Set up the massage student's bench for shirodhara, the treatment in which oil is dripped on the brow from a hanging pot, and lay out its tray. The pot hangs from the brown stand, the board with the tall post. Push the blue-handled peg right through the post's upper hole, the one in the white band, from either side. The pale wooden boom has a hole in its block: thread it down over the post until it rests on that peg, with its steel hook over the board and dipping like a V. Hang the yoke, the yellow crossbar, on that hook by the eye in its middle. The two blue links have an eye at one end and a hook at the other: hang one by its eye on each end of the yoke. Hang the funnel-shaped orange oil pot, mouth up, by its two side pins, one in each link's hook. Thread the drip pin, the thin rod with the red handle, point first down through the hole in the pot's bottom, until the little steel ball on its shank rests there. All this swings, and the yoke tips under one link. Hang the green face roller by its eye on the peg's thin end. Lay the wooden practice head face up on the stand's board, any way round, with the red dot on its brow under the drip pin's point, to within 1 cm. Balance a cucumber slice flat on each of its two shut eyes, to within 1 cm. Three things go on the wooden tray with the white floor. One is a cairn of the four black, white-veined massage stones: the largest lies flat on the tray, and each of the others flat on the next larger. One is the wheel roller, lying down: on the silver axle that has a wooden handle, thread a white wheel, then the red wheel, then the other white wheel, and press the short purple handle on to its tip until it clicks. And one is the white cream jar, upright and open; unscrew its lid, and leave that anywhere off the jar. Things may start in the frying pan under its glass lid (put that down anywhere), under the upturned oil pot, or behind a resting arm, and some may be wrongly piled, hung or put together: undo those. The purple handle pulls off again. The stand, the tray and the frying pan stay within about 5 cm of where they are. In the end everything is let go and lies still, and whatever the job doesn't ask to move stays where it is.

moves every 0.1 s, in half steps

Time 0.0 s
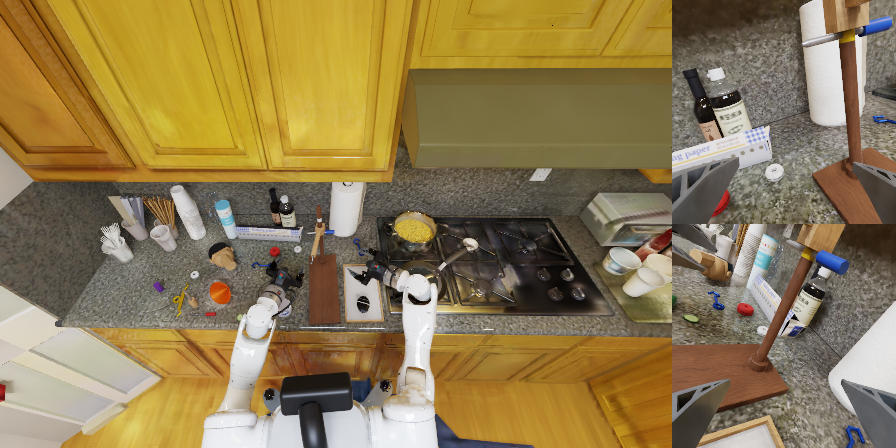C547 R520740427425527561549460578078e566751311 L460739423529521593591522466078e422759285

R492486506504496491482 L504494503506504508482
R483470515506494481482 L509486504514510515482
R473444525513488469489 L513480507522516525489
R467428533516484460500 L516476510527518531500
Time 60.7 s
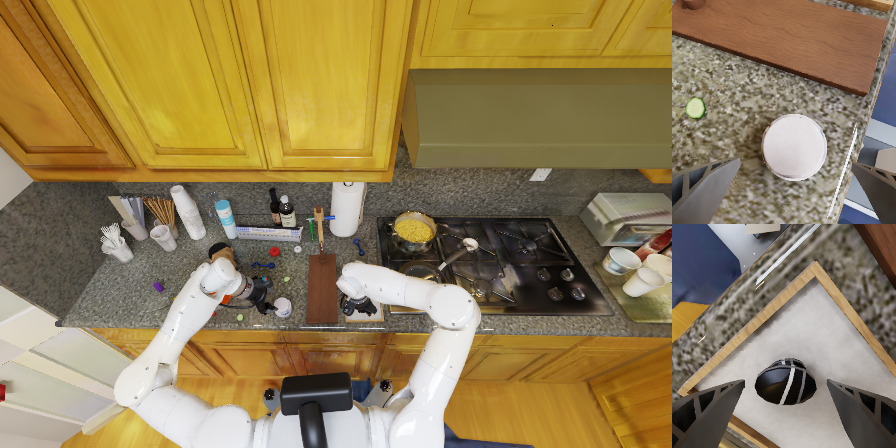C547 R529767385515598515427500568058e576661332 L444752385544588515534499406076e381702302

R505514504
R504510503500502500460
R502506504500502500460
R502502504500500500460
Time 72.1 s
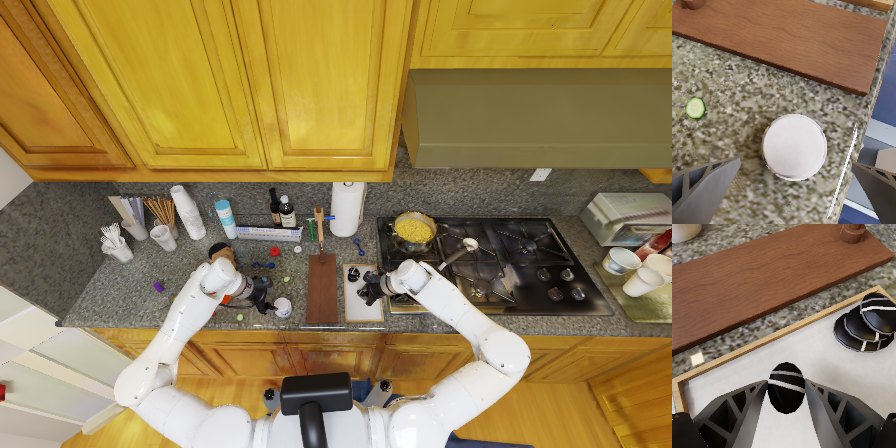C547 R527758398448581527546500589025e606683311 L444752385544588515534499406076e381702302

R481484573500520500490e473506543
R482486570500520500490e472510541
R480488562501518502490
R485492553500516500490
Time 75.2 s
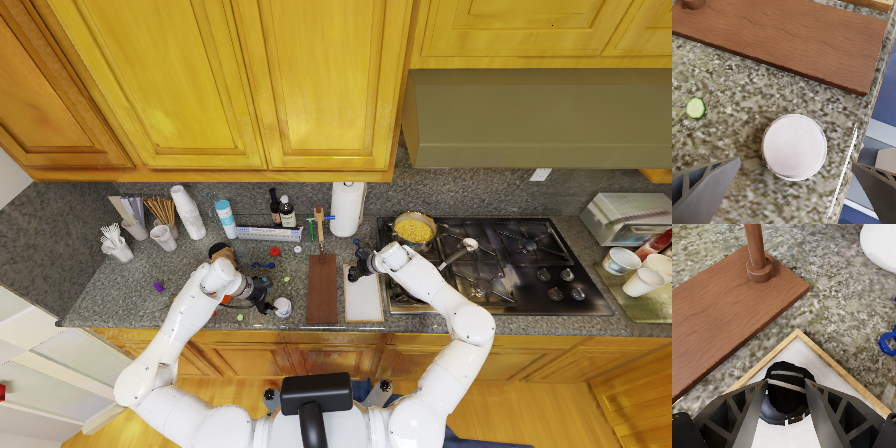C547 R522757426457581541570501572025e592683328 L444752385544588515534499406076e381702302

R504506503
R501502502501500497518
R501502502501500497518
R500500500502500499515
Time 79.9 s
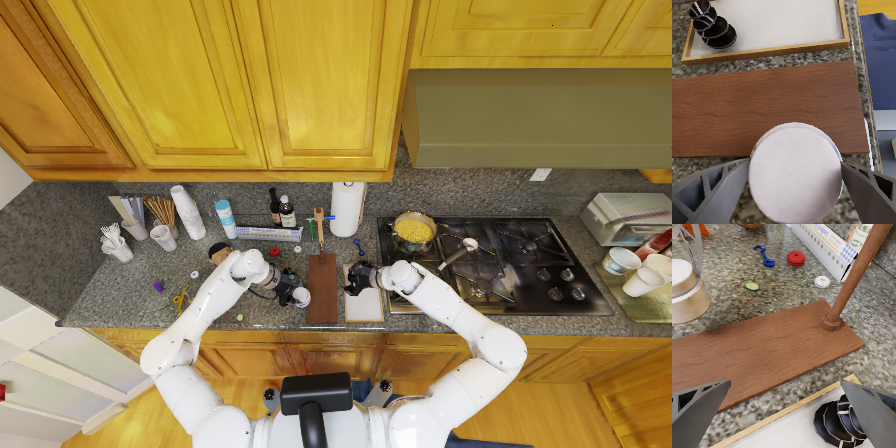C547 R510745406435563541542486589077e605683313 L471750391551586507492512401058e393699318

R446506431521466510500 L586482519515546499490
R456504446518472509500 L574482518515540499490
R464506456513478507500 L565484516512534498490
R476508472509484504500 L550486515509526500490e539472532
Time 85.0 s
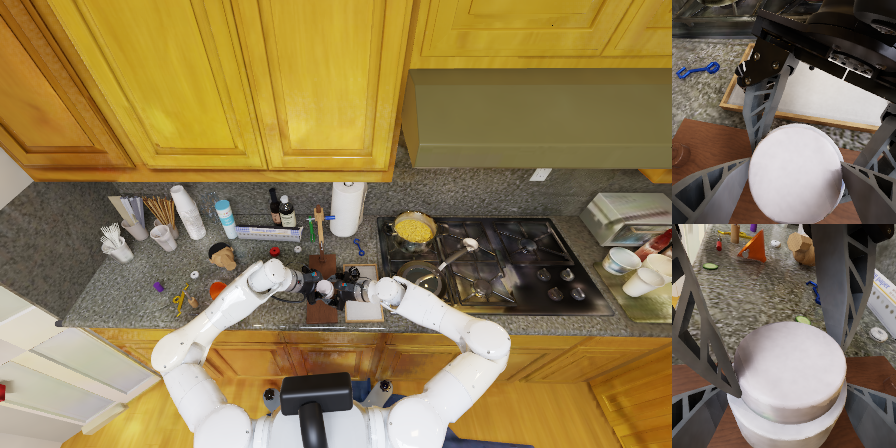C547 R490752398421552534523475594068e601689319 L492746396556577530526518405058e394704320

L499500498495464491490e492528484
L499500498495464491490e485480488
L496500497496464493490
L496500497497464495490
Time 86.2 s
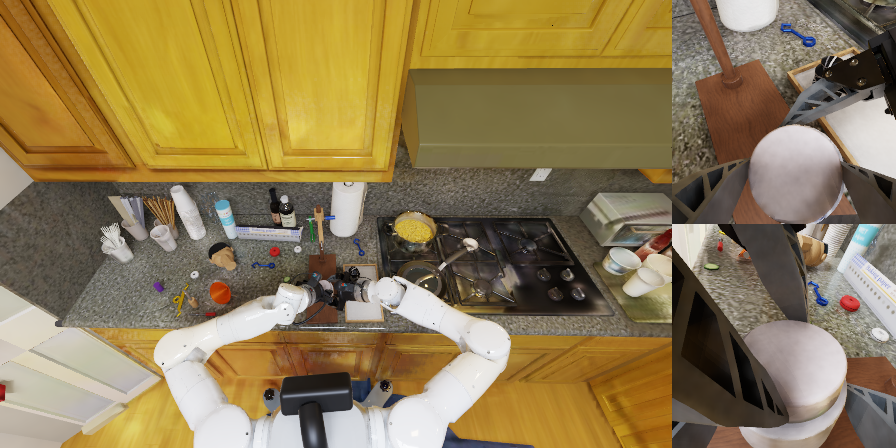C547 R490752398421552533523475594068e601689319 L491746396533574559588499452058e396703321

hold
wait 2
L500496500
L499490498
L499486498
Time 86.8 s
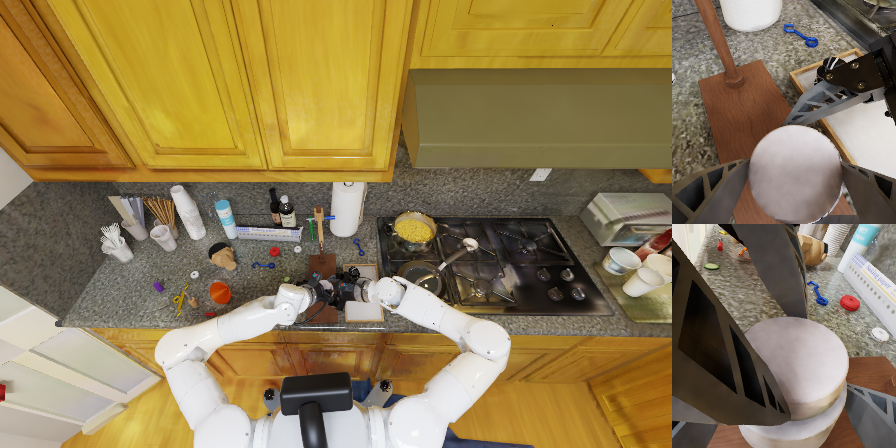C547 R490752398421552533523475594068e601689319 L491745396532574559588499453058e396702322

L497486499
L497486499
L499486498
L497486499
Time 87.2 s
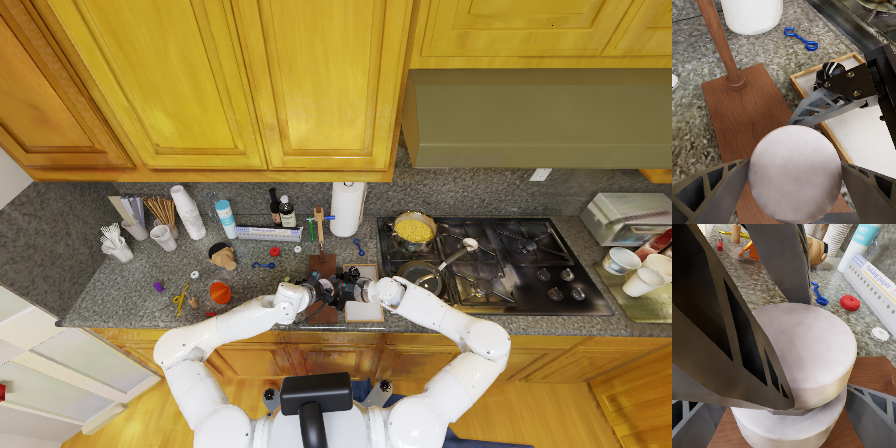C547 R490752398421552533523475594068e601689319 L491743395532574559588499453058e396701322

L498488496
L498494496
Le497488499
Le497490499
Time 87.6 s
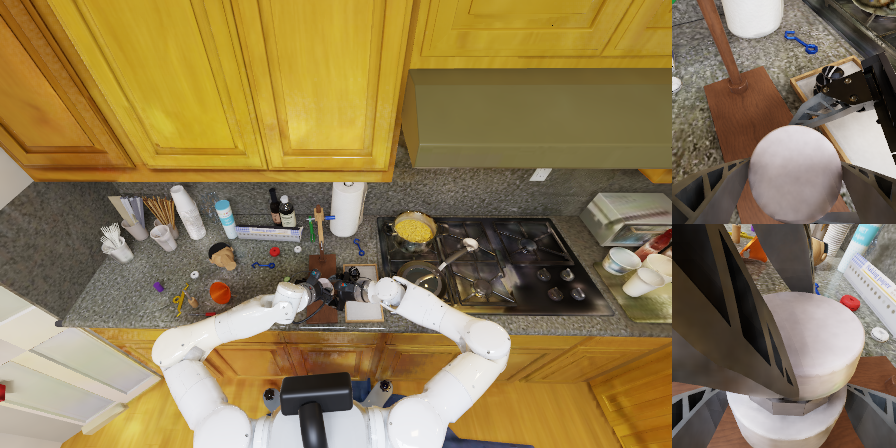C547 R490752398421552533523475594068e601689319 L490741395532573560588499453058e396700322

hold
hold
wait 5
R524508490495506503490 L490482489
R547518482490512507490 L482462478498498501490
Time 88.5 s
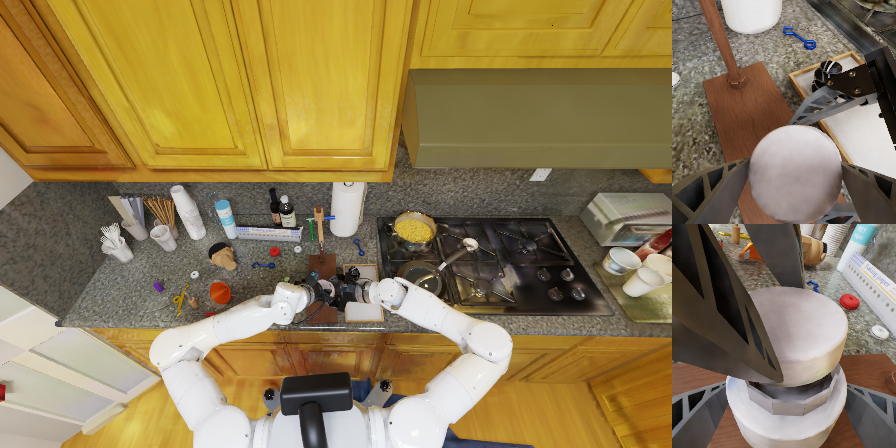C547 R493753397421552534525477594068e603690316 L489740393532575558588499453058e394699320

R583534473485520510490 L446470483497496504490
R604542467480524513490 L417494487494496505490
R606542466480524513490 L395534493488492506490
R601540468481524512490 L396556495484494508490
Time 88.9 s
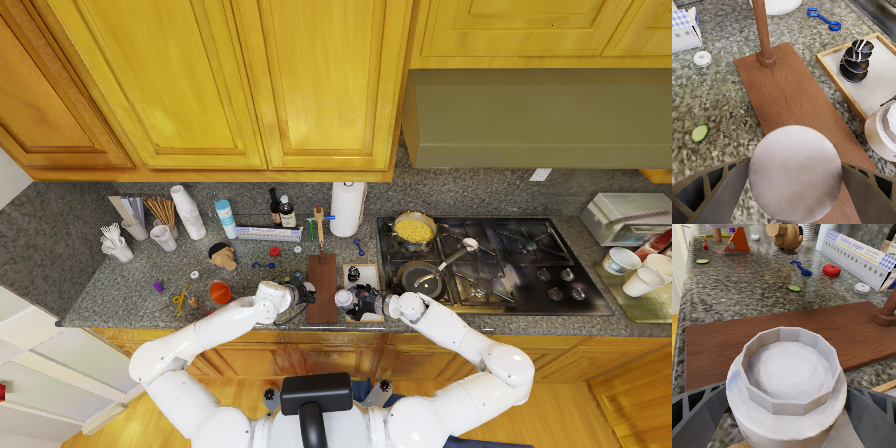C547 R511760391423549539540491591068e611692302 L473742390527579554590499456058e387697312

R580534472485520510490 L403582496482494509490
R567532477487516509490 L411594497484492508490
R535532484491508505490 L427594495485492506490
R519538493496504500490 L436584495487494505490e488502477
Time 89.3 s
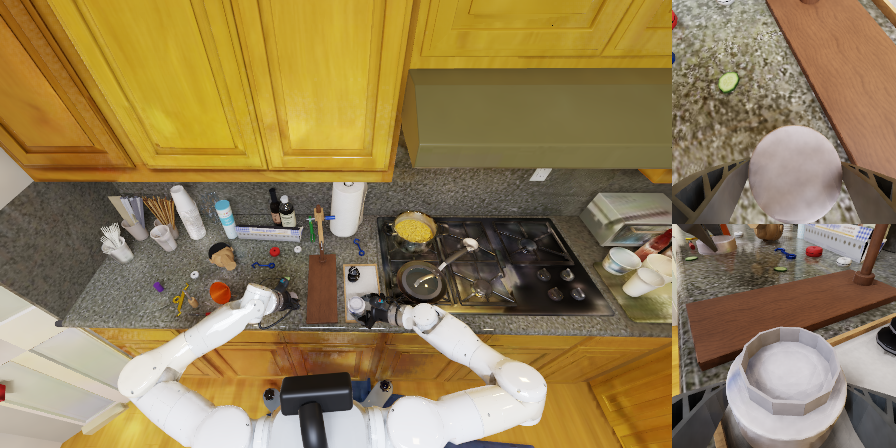C547 R521766387424549543548499588068e614694294 L457759389521586546591499460058e382700304

R505530497 L451570496489496505490e493496486
R502524499 L457558500492496506490
R500512500 L478544500
R502506499 L488538499
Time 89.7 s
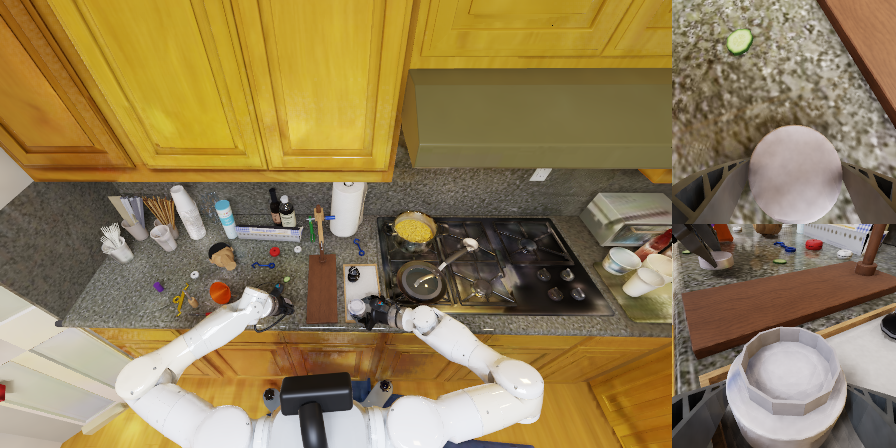C547 R522769387424549543549500587068e613694295 L450770389518588543592500461058e381700302

R502504499 L497528499
L497520499
L498510501e499488503
L499504503e500486504
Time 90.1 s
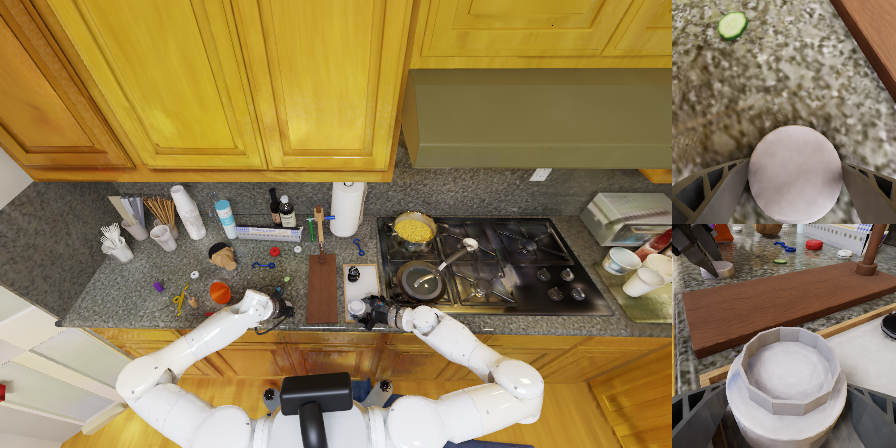C547 R522769387424549543549499587068e613694295 L450773388518589542592500461058e381700302

R503502501500500500514 L496498505500498500518
R503502501500500500511 L499500503500498500518
R500502500500500500509 L499498503500500500516
hold
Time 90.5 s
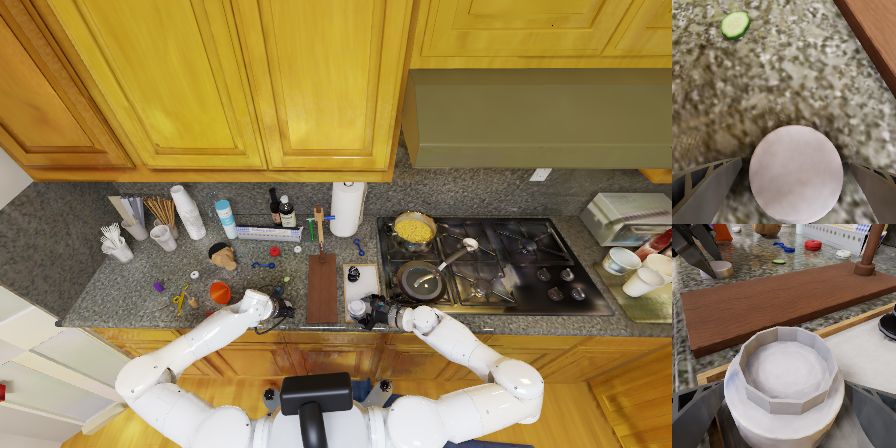C547 R522769387424549543549499587077e613694295 L450773388518589542592499462074e381700302

hold
L499498503
L499498503
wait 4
R512488494 L495480491
R526476484 L493460481
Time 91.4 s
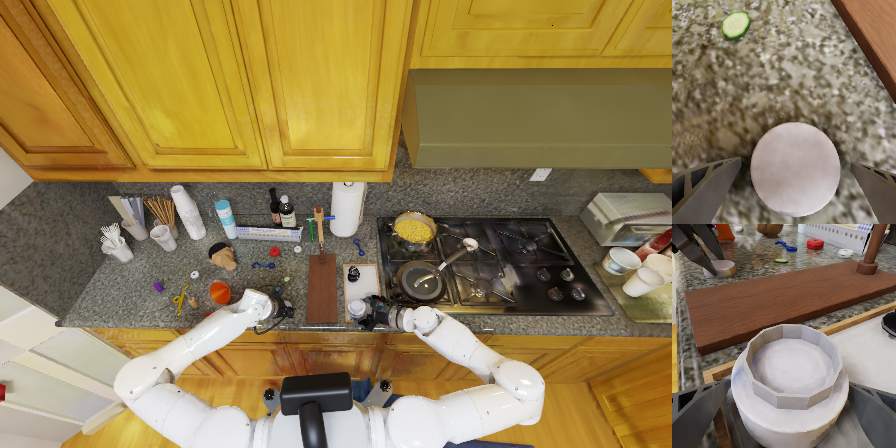C547 R523768386424549542548500588077e614694293 L449771387518589542592499461075e380699301

R535462484 L478444480503496501484
R536456486 L468442478504494500484
R529454492 L430452487509484500491
R522454495 L395464493513476500500
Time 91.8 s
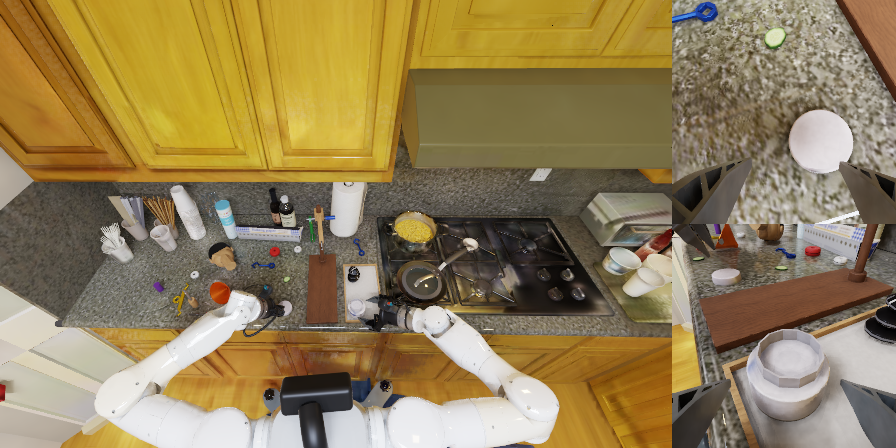C547 R529761383424549542548500588077e615694285 L439761384515587547595501469060e376695291

R514462497 L373472498514470502500
R511470499 L370476497514468502500
R506484499 L368476498515468499500
R503490501 L366478497515468499500
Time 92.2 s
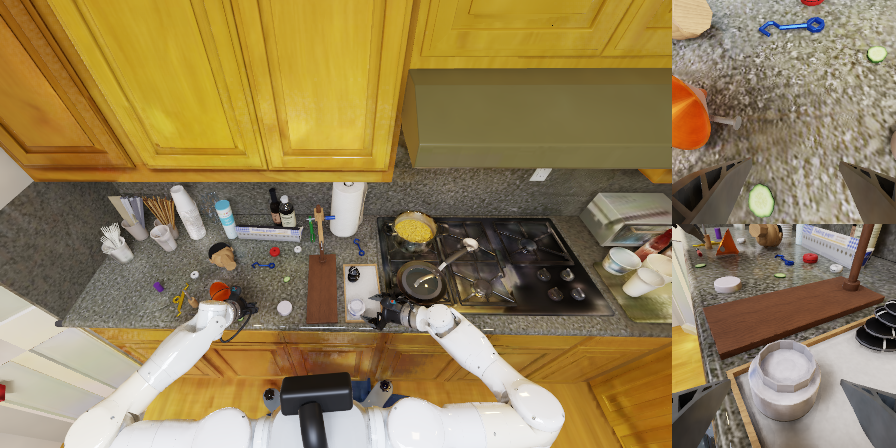C547 R530757382424549543549499587077e616693282 L412755384503581559600503491060e373693273

R500496500 L364478498515466499500
L364478498513466500500
L366480497513468500500
L367480499513468500500
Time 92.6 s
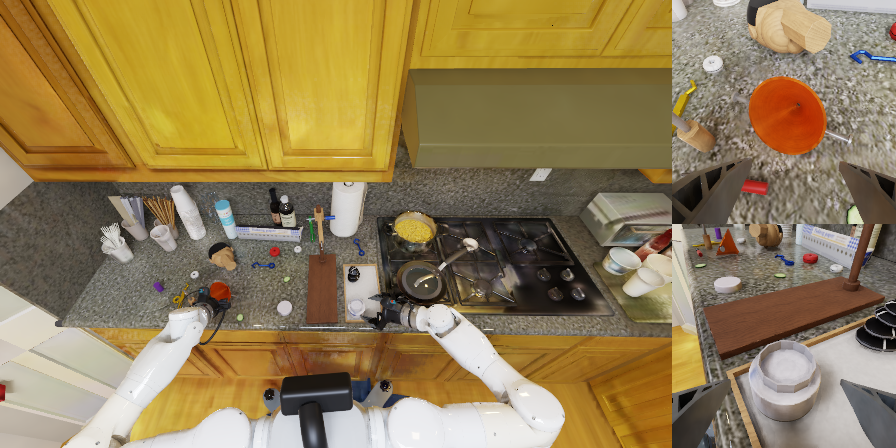C547 R530757382424549543549499587077e616693282 L385750385489574566599503514060e374692260

L377484498512470501500
L391486498512472501500
L413490497509478500500
L428492496506482499500
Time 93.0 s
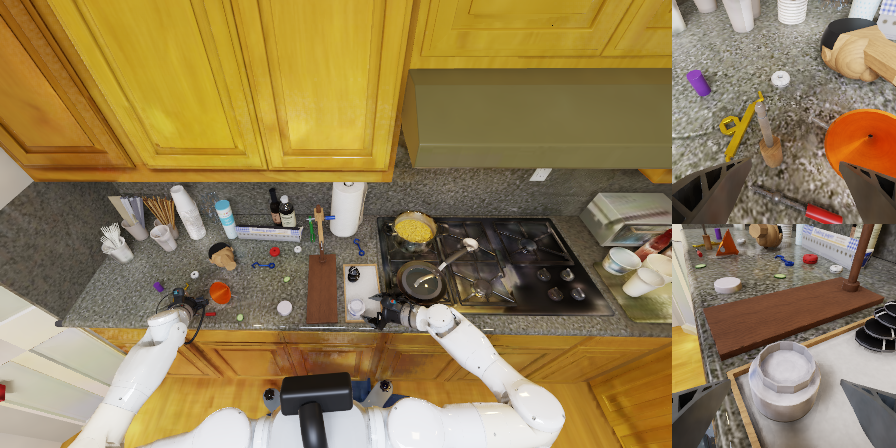C547 R530757382424549543549499587077e616693282 L365747385477569569595501531060e374691256

L451494496506488499500
L464496496504492500500
L483500498
L493502499
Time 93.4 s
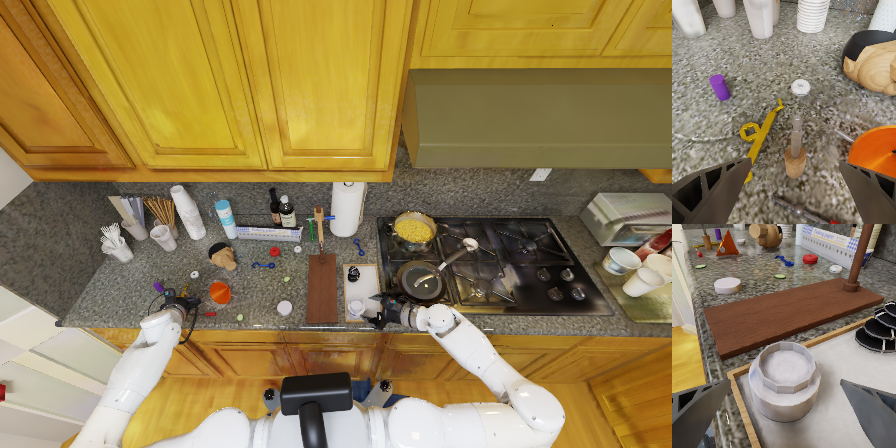C547 R530756382424549543549499587077e616693282 L359746385473567569593500536060e374691255

hold
hold
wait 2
L496514513500500500464
L491526527500500500464
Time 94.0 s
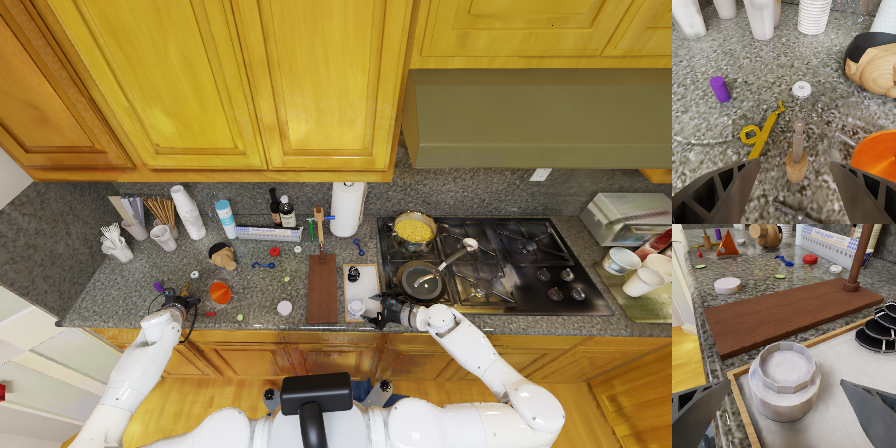C547 R530756382424549543549499587077e616693282 L358747387473567569593500536038e374691256

L495524521497500499477
L494522514497500499495
L493520517
L494522519
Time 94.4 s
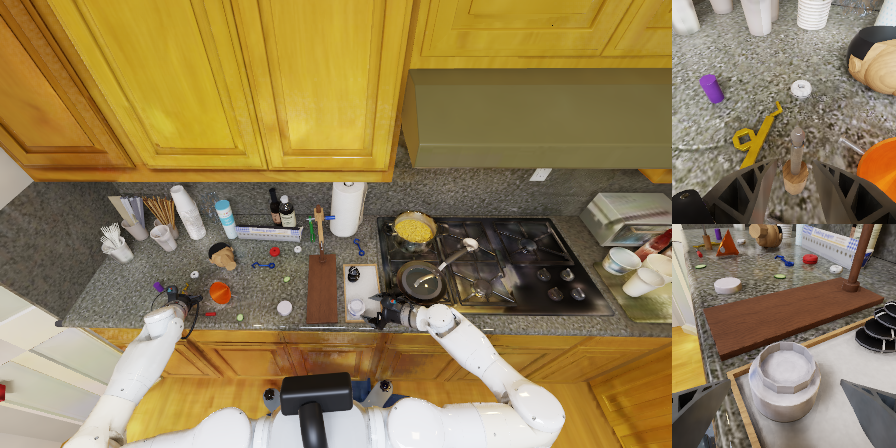C547 R530756382424549543549499587077e616693282 L357751390474567569593500536025e373692261

L497514511
L497512508
L497512508
L498514510
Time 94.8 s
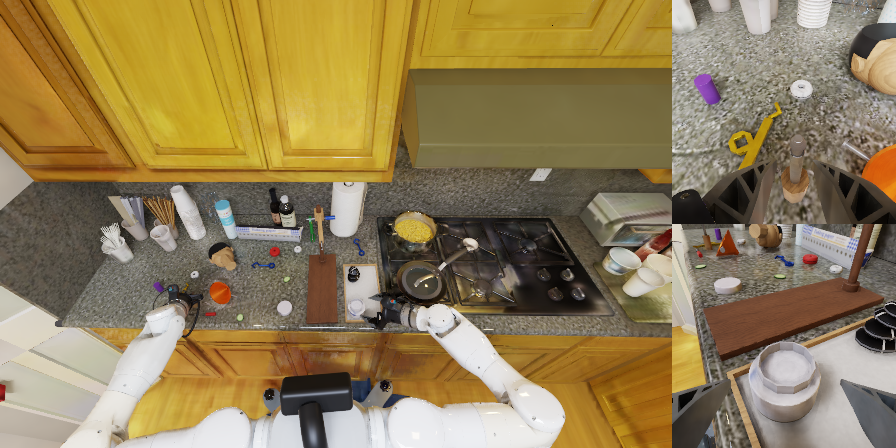C547 R530756382424549543549499587077e616693282 L356753392474567569593500536025e373692263

L497512508
L497512508
L496512509
L498510505500500500475
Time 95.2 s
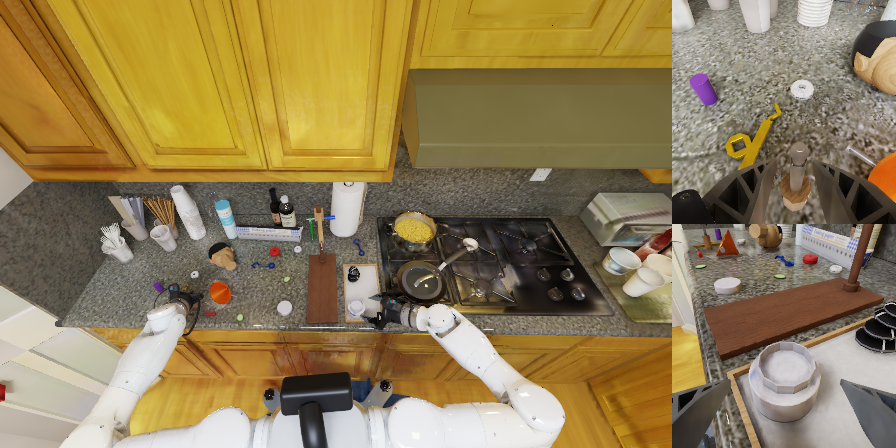C547 R530756382424549543549499587077e616693282 L355755394473567569593500536019e373693265

L501506502500500500475
L502504499500500500488
L502504499500500500492
L502504499499500498492
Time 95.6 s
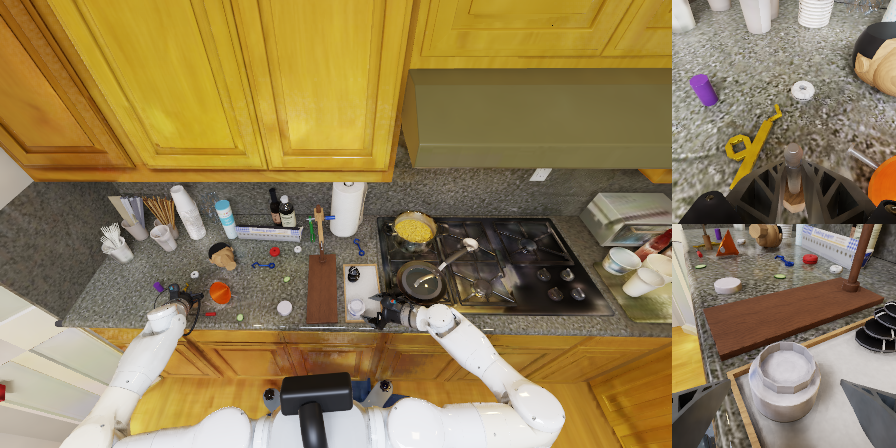C547 R530756382424549543549499587077e616693282 L355755395473567569593500536008e373693265

L504504498499500498492
L504502498
L504502498
L504504498
L504504498
L504502498
L504502498
L504504498
L504504498
L504502498
L504502498
L504504498
L504504498
L504502498
L502502499
L502504499
L504504498
L504502498
L502502499
L502504499
L504504498
L504502498
L502502499
L502504499
L504504498
L504502498
R481490498497496508483 L504480498
R461482498497492515483 L504456498
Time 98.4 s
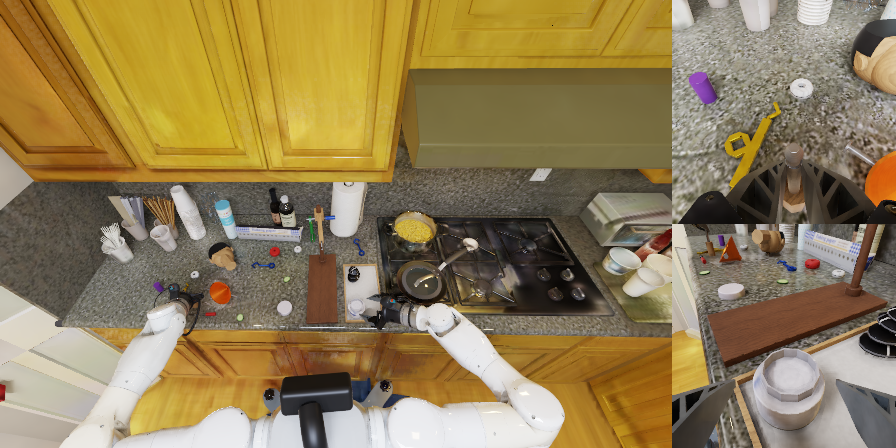C547 R528754382421546541547502588066e615693283 L356753394474568568593500536008e373693265

R438476498493486522490 L523436502502508499492
R426472496491484527500 L544434502503516496492
R425472498493484526500 L589456499502530490492
R433478496494484523500 L620474497503540487492
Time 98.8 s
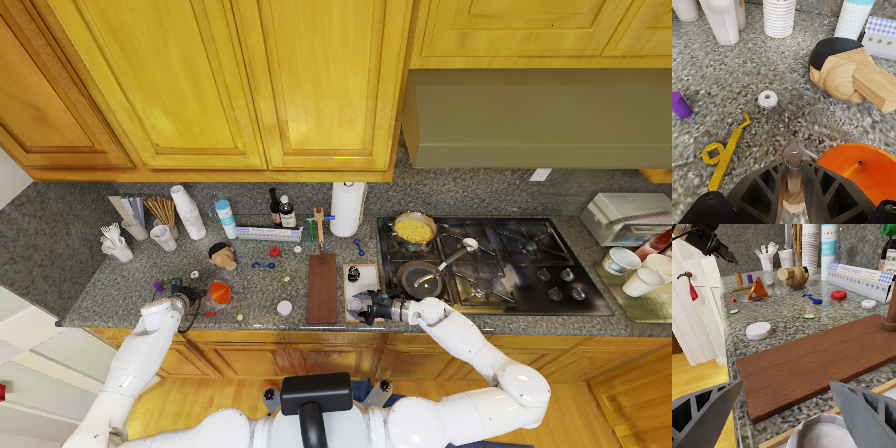C547 R514747382410532531536513592061e614693293 L369744394488569572598495521008e373692262

R445484497494488519500 L635486496503546487492
R453490497494490514500 L635488496503546487492
R467492497497492511500 L634488494501546488492
R477494498497494508500 L633486492500546487492
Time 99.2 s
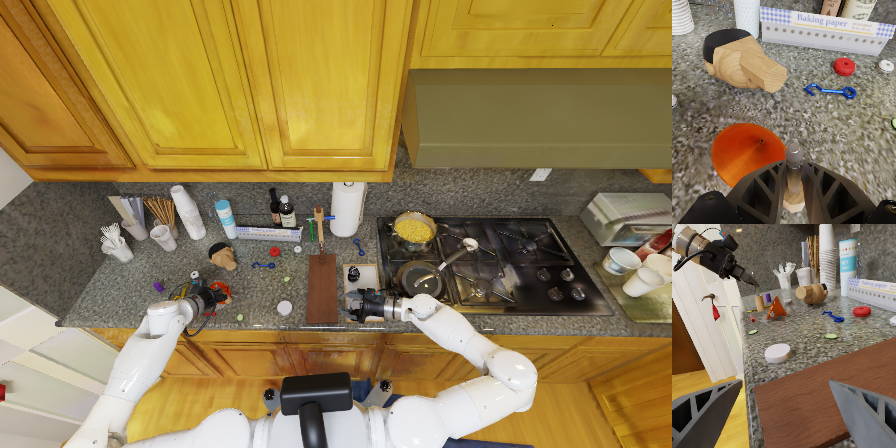C547 R506744381406523524529520594061e611694301 L396742393519568571598485487008e373692262

R489498501 L637486495502546486492
R496502502 L638488497503546487492
L639490494503546487492
L637490495500546487492
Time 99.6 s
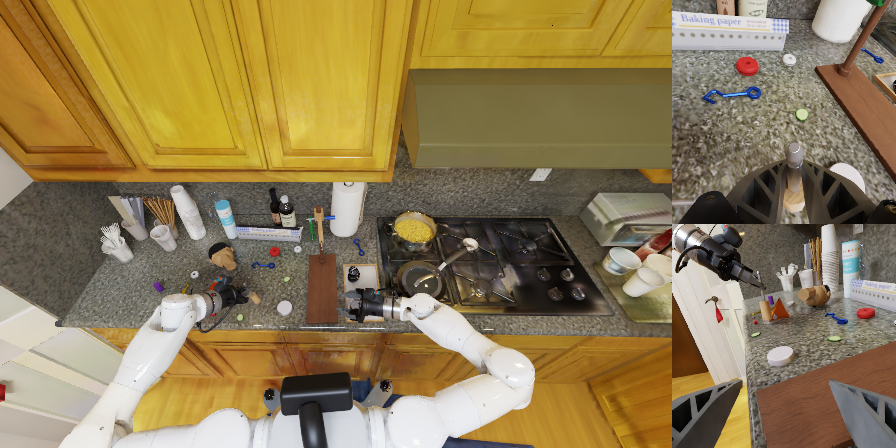C547 R505744381405522523528520594061e611694302 L425739391548563561587477456008e373693269

L632492495500546487492
L634492494500546487492
L634494494500544487492
L634494494500546487492e519530589
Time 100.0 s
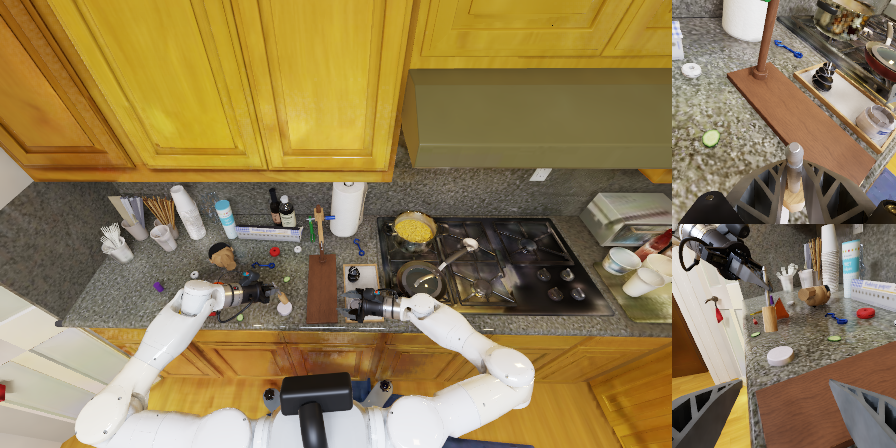C547 R505744381405522523528520594061e611694302 L453737390571558541565470430008e375695284

L631494493500546487492e527536596
L631488496501544484492
L616488499502538486492
L603492499501534488492
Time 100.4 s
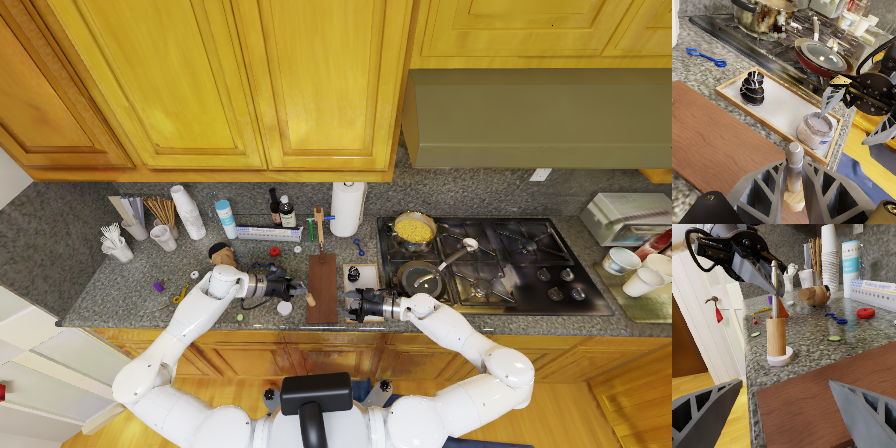C547 R505744381405522523528520594061e611694302 L478735388585550517537465414008e382700303

L579494500501526493492
L565496500499522494492
L544496502500516496492
L532498501501510497492
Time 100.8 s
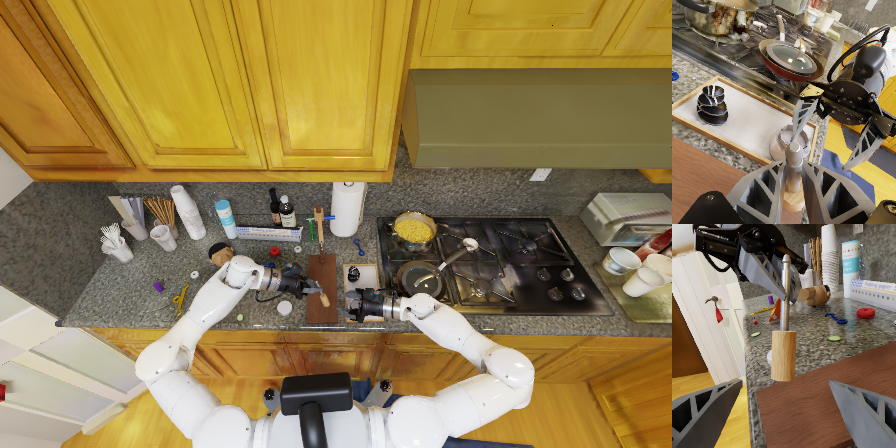C547 R505744381405522523528520594061e611694302 L490735388589546504523464410008e388701313

L514498502
L506500499
hold
hold
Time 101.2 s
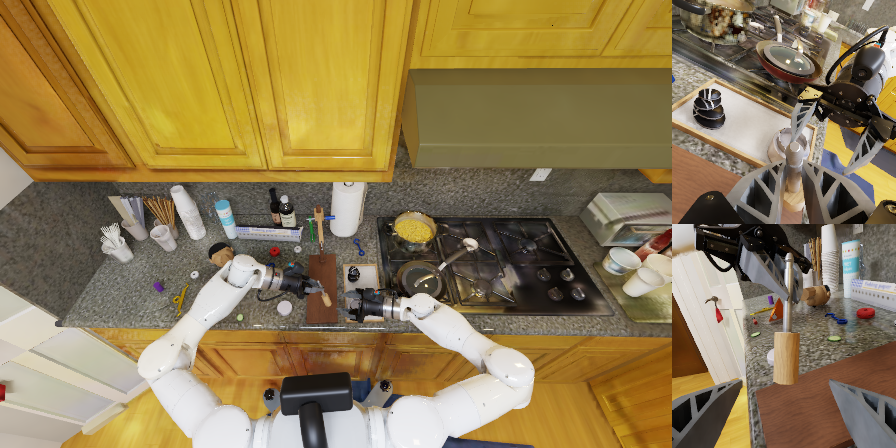C547 R505744381405522523528520594061e611694303 L492735388589546503522464409008e389701314

R480502506500500496479
R464506509498500492479
R469500505499498494488
R474500502
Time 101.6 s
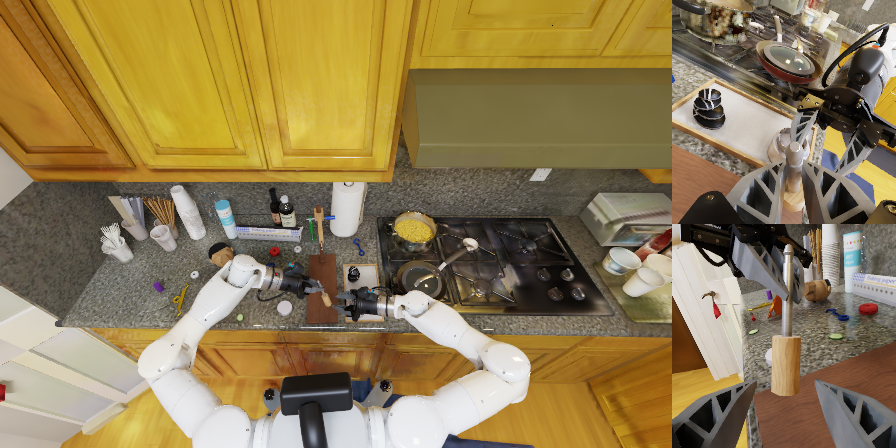C547 R500745383406526523528521594040e609694306 L492735388589546503522464409008e389701314

R476504506
R473506505
R484504504
R488504504
